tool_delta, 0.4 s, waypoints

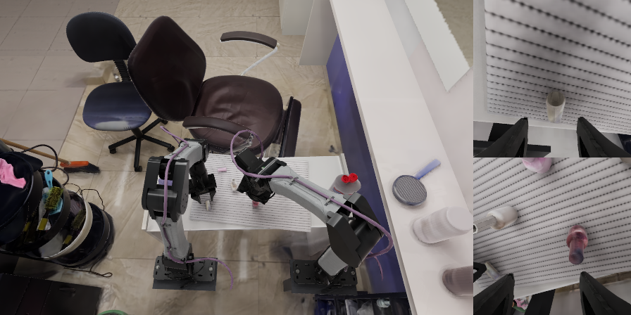R 35 853 324, -15 98 15, 89 20 -42, 49. L -135 931 327, 10 92 -39, 97 0 26, 38. Camera 974, -2 88 48, 100 2 0

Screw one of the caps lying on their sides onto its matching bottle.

R500500500500500500501 L505503520499503500499
